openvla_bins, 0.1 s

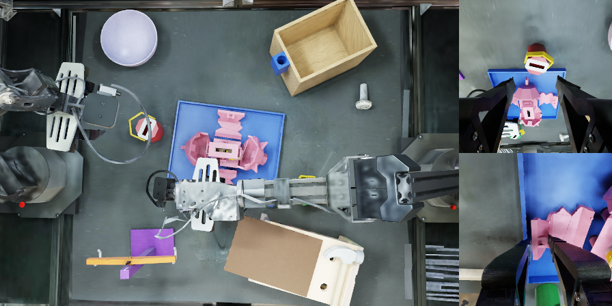R -20 92 819, 23 8 97, 10 -99 6, 16. L -250 -70 685, 29 10 95, 15 -99 6, 46. Camera 853, -3 -7 -100

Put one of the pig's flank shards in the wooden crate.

129 125 115 128 128 128 0 128 128 128 128 128 128 192
